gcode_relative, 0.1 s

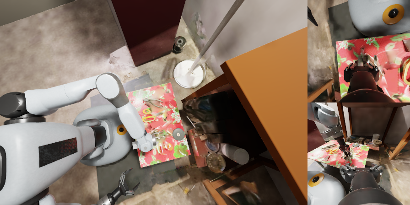R 300 -317 135, 78 23 -59, 29 -96 0, 102. L 427 -169 25, -1 -29 -96, 4 96 -29, 25. Camera 504 40 888, 4 14 -99, 97 -23 0

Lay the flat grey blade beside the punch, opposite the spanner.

T2 G91 G1 X-0.3 Y-0.2 Z-1.9 A0.0 B0.0 C0.0 S0.0
